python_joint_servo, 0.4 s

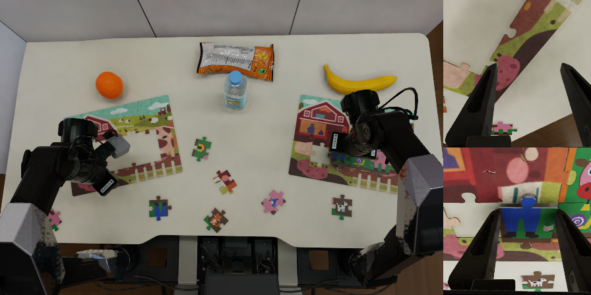R joints 8 114 -79 57 0 21, 296 -277 20, 0 0 -100, -19 -98 0, 50. L joints -1 98 -69 62 0 44, 223 329 66, 0 0 -100, -69 -72 1, 59. Camera 147 -2 849, 19 5 -98, 1 -100 -5
right.servo_j([0.144, 1.985, -1.375, 0.986, 0.005, 0.369])
right.gripper.move(0.050)
left.servo_j([-0.009, 1.719, -1.201, 1.089, -0.006, 0.762])
left.gripper.move(0.059)

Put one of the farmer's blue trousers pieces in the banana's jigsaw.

right.servo_j([0.141, 1.981, -1.345, 0.960, 0.005, 0.366])
right.gripper.move(0.046)
